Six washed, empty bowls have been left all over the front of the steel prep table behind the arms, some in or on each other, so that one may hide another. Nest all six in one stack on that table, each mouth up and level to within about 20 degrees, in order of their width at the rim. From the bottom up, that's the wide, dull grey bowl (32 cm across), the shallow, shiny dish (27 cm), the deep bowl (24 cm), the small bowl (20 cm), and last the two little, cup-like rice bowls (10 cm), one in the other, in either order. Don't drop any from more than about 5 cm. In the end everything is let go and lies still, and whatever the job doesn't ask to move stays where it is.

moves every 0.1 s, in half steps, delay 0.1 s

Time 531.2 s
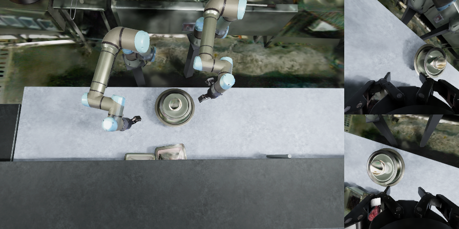C577 R573827349481598494592520534087 L455834309530594518581466547087

hold
hold
hold
hold
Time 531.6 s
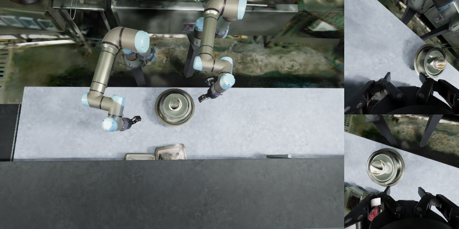C577 R573827349481598494592520534087 L455834309530594518581466547087

done
